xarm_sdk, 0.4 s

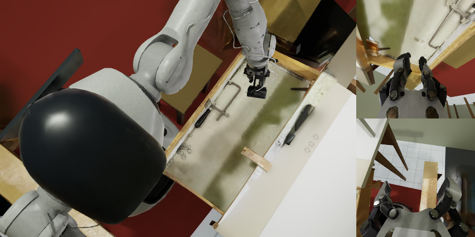R 461 -247 302, 82 12 -57, 16 -99 2, 120. L 207 555 172, 25 -1 -97, -87 -44 -22, 20. Camera 220 23 1371, -13 17 -98, 79 61 0
right.set_servo_cartesian([461.1, -247.3, 301.7, 177.5, -55.6, 11.3])
right.set_gripper_position(850)
left.set_servo_cartesian([206.6, 554.5, 171.8, -167.3, -6.8, -64.8])
left.set_gripper_position(139)

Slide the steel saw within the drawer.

left.set_servo_cartesian([175.4, 599.3, 63.9, -168.3, -7.3, -65.2])
left.set_gripper_position(130)
